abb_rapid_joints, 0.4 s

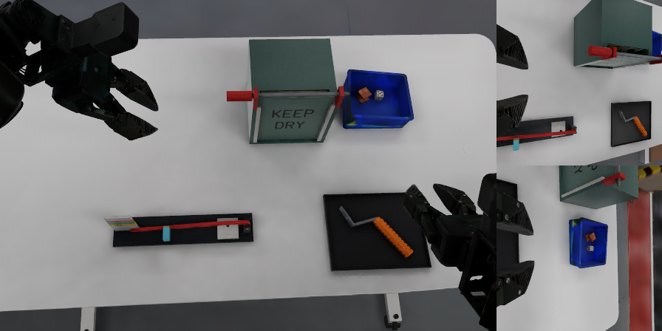R joints -33 -94 68 -138 -91 -1 -42, 419 -317 154, 76 2 -65, 2 -100 0, 34. L joints -79 48 -73 -94 26 41 -68, 519 134 216, 2 -51 -86, -100 -3 0, 34. Camera 174 11 858, 38 -4 -92, -2 -100 4
T_ROB_R: MoveAbsJ [-33.2,-94.0,68.4,-137.7,-90.6,-1.3,-42.5], vmax, fine, tool0;
T_ROB_R: g_MoveTo 34.0;
T_ROB_L: MoveAbsJ [-78.7,48.3,-72.7,-94.4,25.6,41.4,-68.4], vmax, fine, tool0;
T_ROB_L: g_MoveTo 33.9;

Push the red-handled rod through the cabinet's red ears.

T_ROB_L: MoveAbsJ [-75.4,56.7,-72.3,-98.9,26.3,36.7,-68.0], vmax, fine, tool0;
T_ROB_L: g_MoveTo 34.4;
